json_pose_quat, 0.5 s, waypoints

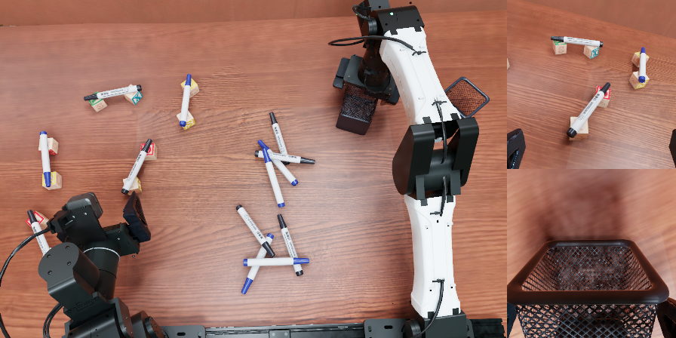R 503 -198 66, 3 0 -100, -37 -93 -2, 89. L 235 301 180, 92 8 -39, 15 -98 16, 90. Camera 29 32 896, 35 2 -94, -3 -100 -3
{"right": {"position": [0.503, -0.198, 0.066], "rotation": [0.005, -0.982, 0.189, -0.016], "gripper": 0.089}, "left": {"position": [0.235, 0.301, 0.180], "rotation": [0.024, 0.828, 0.107, 0.549], "gripper": 0.090}}

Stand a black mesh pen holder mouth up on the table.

{"right": {"position": [0.501, -0.200, 0.040], "rotation": [-0.003, -0.981, 0.194, 0.004], "gripper": 0.076}, "left": {"position": [0.234, 0.408, 0.176], "rotation": [0.016, 0.945, 0.170, 0.278], "gripper": 0.077}}
